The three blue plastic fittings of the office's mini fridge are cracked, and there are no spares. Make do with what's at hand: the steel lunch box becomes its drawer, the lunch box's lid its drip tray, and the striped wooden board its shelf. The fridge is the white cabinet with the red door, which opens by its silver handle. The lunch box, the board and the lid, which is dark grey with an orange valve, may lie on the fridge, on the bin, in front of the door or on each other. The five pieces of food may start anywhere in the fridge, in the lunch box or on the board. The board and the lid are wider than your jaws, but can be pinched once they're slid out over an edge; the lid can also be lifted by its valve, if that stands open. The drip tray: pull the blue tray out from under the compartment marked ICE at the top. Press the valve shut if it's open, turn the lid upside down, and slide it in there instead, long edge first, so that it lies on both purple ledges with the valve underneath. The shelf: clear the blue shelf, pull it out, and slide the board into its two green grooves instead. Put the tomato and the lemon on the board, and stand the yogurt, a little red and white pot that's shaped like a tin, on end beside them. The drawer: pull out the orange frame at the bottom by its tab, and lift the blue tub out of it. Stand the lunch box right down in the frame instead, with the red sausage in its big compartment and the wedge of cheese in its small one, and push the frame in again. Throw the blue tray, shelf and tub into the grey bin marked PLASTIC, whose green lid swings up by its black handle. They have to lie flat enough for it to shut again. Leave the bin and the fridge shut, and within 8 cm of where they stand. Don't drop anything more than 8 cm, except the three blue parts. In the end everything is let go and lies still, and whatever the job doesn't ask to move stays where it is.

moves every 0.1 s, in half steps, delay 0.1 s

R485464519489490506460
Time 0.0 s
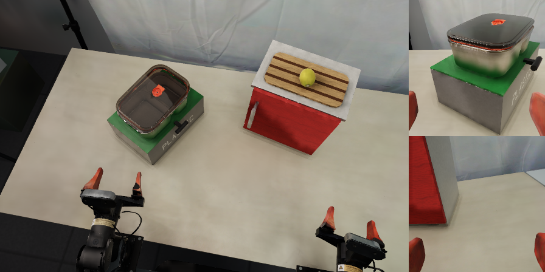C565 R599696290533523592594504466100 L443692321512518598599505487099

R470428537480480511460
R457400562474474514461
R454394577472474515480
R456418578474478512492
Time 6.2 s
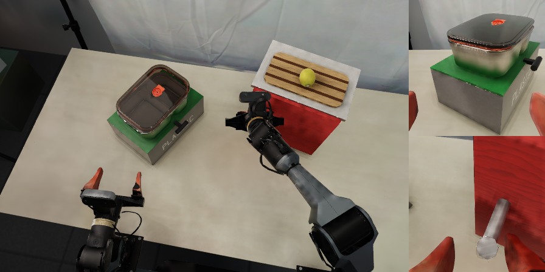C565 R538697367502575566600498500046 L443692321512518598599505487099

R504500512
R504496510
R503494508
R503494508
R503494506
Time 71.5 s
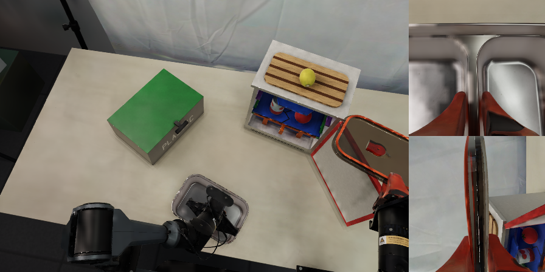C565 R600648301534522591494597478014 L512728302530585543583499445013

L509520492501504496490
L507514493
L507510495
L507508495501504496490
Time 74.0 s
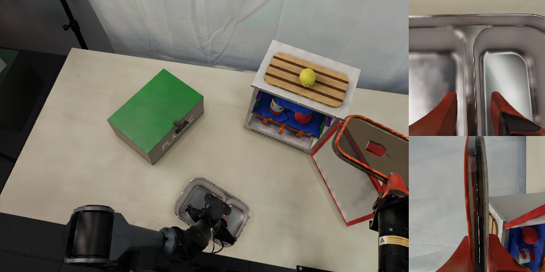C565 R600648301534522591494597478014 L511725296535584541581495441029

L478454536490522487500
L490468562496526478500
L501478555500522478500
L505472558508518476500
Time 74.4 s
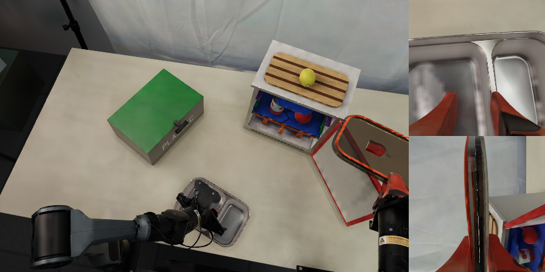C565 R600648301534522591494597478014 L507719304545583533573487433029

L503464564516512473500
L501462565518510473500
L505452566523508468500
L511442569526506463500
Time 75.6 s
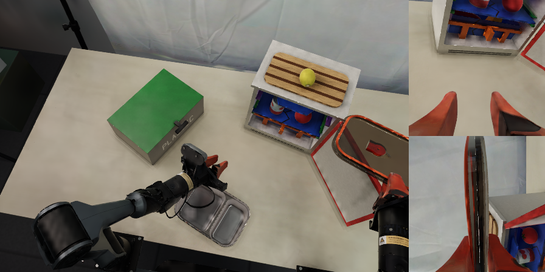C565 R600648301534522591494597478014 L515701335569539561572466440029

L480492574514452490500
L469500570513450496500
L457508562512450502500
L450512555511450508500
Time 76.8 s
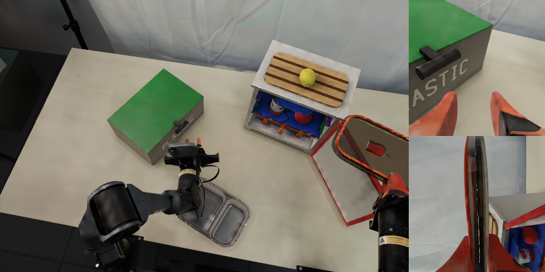C565 R600648301534522591494597478014 L490711353503537593599487502029

L476506500502486510500
L479504497502486510500
L479504497502486510500
L481504497500488510500
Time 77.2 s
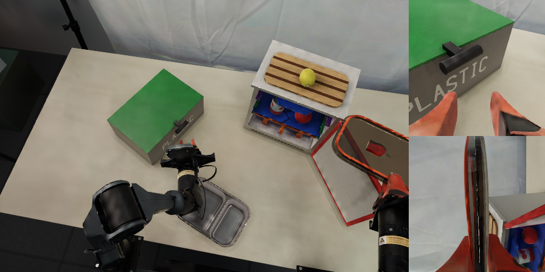C565 R600648301534522591494597478014 L487712352495538592599492509029

L484504499500490510500
L486504498500490510500
L486504498501490508500
L488502498501492508500
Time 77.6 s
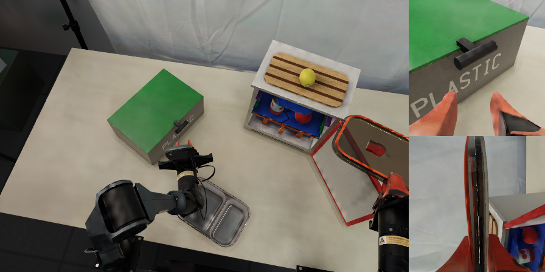C565 R600648301534523591494597478014 L484713351488539591599496514029

L492498499503494506500
L498496500
L500496502
L500496502
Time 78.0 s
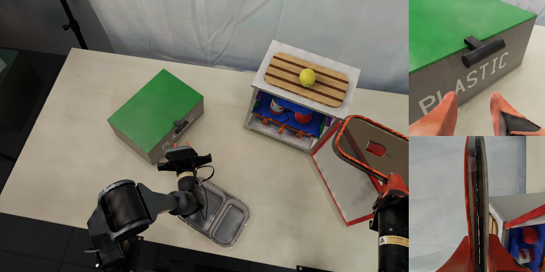C565 R600648301534523591494597478014 L483714351486539591599498516029

L500496502
hold
hold
hold
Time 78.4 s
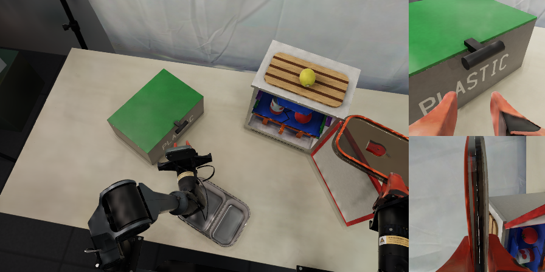C565 R600648301534523591494597478014 L483713351485538591599499517029

hold
hold
L497508529500500500471
L493516558500500500471
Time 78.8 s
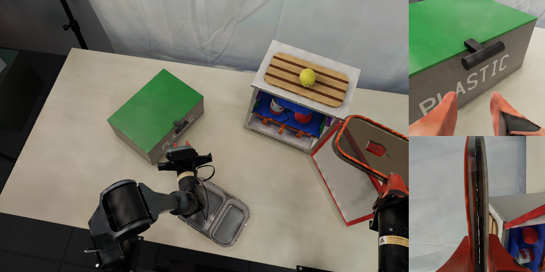C565 R600648301534523591494597478014 L483713352484537591599499517016

L494516560500502498484
L495506566
L494496574502504498500
L488450561504504499500
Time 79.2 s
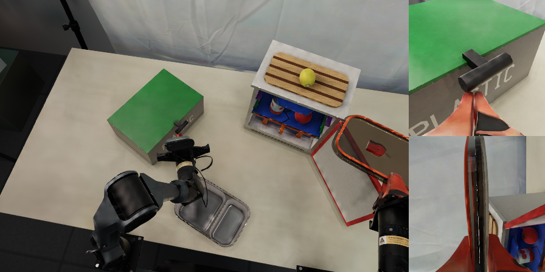C565 R600648301534523591494597478014 L481716362485538591599499517000

L479402546508502501500
L464366540514500502500
L448350543516496501500
L433358550516494501500
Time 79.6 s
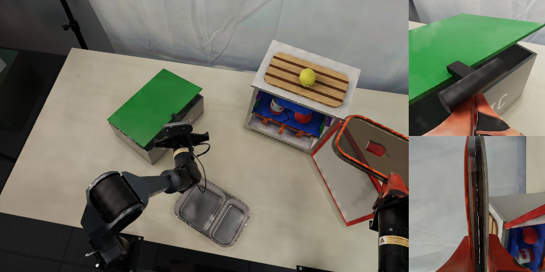C565 R600648301534523591494597478014 L479700368488535593599499513000

L426368553514494502500
L414384559512494502500
L415390565512498502500
L421410562512500502500
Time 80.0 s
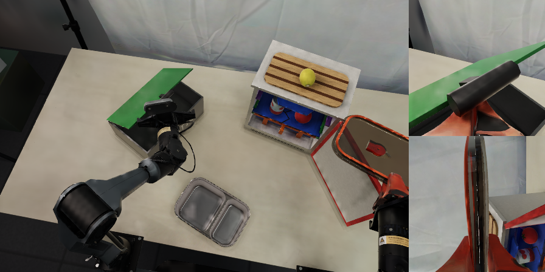C565 R600648301534523591494597478014 L467682378485529594599498517000

L425432559511502502500
L430444554511502502500
L451460536508502501500
L451466536508502501500
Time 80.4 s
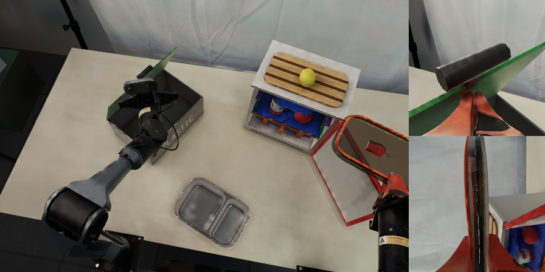C565 R600648301534523591494597478014 L457674387485525596599499516000

L442468544508500501500
L435468551510500500500
L448474539508500501500
L455480534508500501500
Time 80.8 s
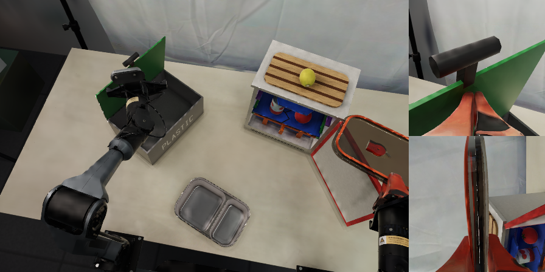C565 R600648301534523591494597478014 L449670393485522596599499516000

L460484531506500501500
L462486529506500501500
L465488524
L471488521
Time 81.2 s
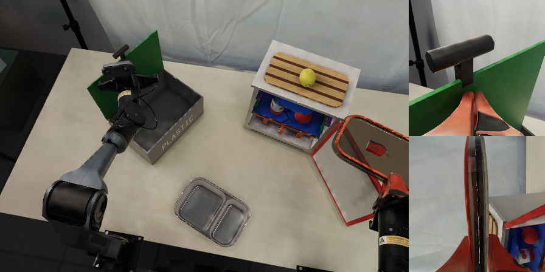C565 R600648301534523591494597478014 L443670398485520597599500516000

L476490516504500499500
L478490514
L480492513
L480492513504500499500
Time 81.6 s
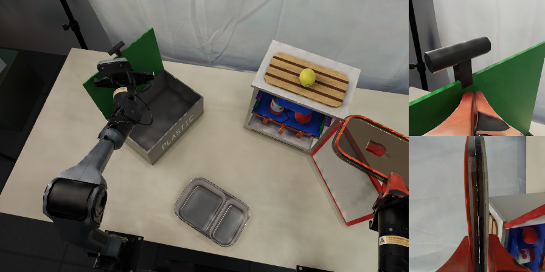C565 R600648301534523591494597478014 L441669400485519597599500516000

L480492513
L483492509
L489492506
L492492501
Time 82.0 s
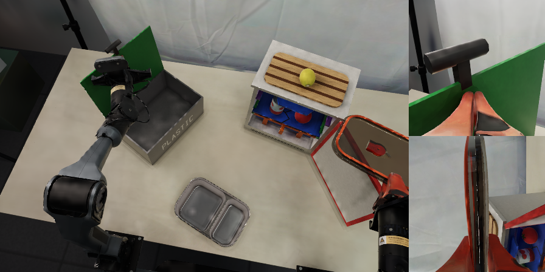C565 R600648301534523591494597478014 L439669401485518597599500516000

L492492501
L492494501
L492494501
L494494501
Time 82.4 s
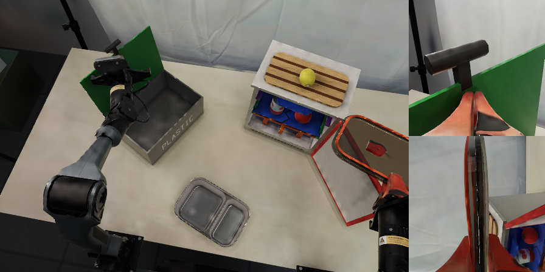C565 R600648301534523591494597478014 L439669402485518597599500515000

L496494501
L498496500
hold
hold
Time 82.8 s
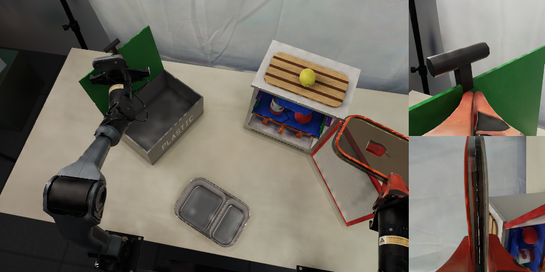C565 R600648301534523591494597478014 L438669402485517597599499516000

hold
L525504482502500498532
L549510466501500494532
L565514453503500491522
L574530457501504484505
L575540465503506479500
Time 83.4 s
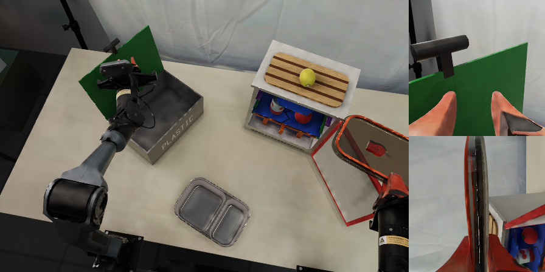C565 R600648301534523591494597478014 L446670397486516598599495515031

L576548469504506473500
L578550469503508471500
L580552469503510471500
L580552467503510471500
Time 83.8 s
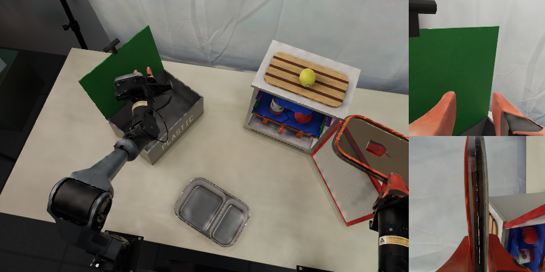C565 R600648301534523591494597478014 L458676392492515599597478511031

L579550463503512471500
L579548461504514473500
L572544460502514475500
L574542457502514473500
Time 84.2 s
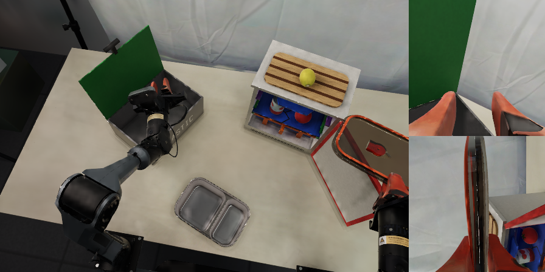C565 R600648301534523591494597478014 L471682387501513599592462504031

L576540455501516471500
L566536461502516475500
L571530462502518473500
L577528463499520472500
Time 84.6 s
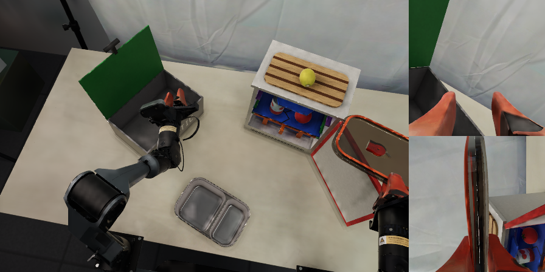C565 R600648301534523591494597478014 L482687381511511599585447497031

L566522469498516476500
L568520471498518476500
L577518473498520474500
L565516477498516478500
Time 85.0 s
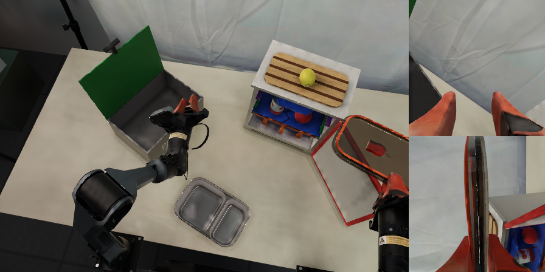C565 R600648301534523591494597478014 L493689377521509597574434490031

L572510482496518476500
L579500487497518472500
L571500488496516476500
L577500487494518477500
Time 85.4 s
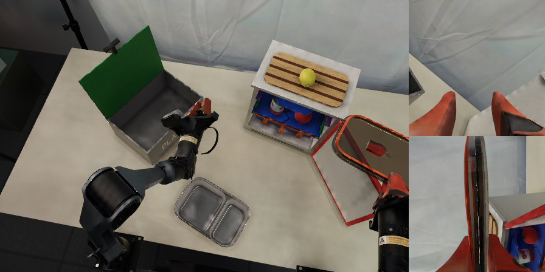C565 R600648301534523591494597478014 L504689376531506595561423485031

L583502486494520475500
L575504488492520479500
L581504485492522477500
L586504482490522477500
